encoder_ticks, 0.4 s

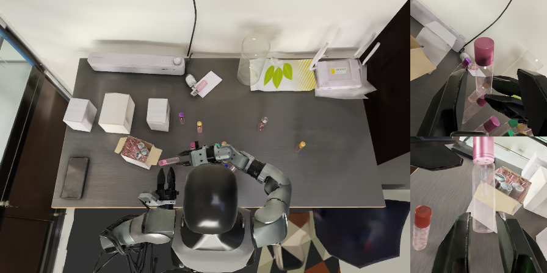R joints -58 -26 56 7 23 -8 40, 221 126 126, -12 96 -24, 93 20 32, 18. L joints 4 58 -67 -22 -7 -79 69, 173 158 153, 99 5 14, -6 -75 66, 41. Camera -31 16 1053, 35 2 -94, 4 -100 -1
1383,1758,2688,2131,2309,1961,2503,18,2088,2709,1281,1794,1968,1145,2836,41

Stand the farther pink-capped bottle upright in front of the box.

1385,1761,2685,2132,2311,1957,2505,12,2055,2692,1285,1831,1944,1128,2836,42
